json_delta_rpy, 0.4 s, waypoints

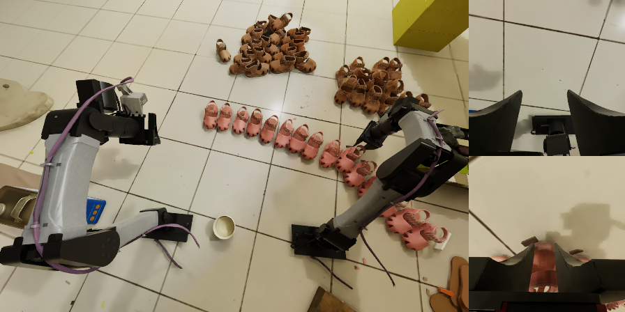R 404 -523 28, 12 -9 -99, -57 -82 1, 30. L 278 350 228, 45 0 -89, -1 -100 0, 68. Camera 57 4 728, 34 7 -94, 9 -100 -4

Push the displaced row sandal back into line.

{"right": {"position": {"x": -16.6, "y": 19.0, "z": -4.5}, "rotation": {"roll": 1.1, "pitch": 1.3, "yaw": 0.8}}, "left": {"rotation": {"roll": 0.0, "pitch": -0.1, "yaw": 0.0}, "grip": 0.79}}
